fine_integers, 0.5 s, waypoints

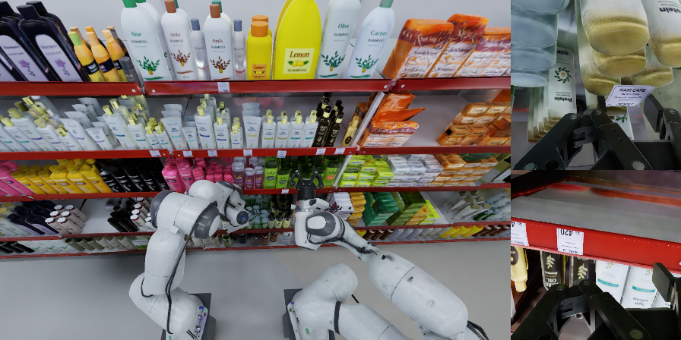R 462 -280 611, 96 -17 23, 19 98 -9, 60. L 536 129 146, 58 33 -74, -40 91 9, 44. Camera -129 -18 1276, 66 -4 -75, -4 -100 1
46234,-27967,61136,524,13418,-2281,5968,53635,12926,14577,-4492,23883,3007,4372

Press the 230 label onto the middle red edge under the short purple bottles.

44877,-31190,58255,2090,15259,-2134,6009,53635,12926,14577,-4493,23887,3005,2800
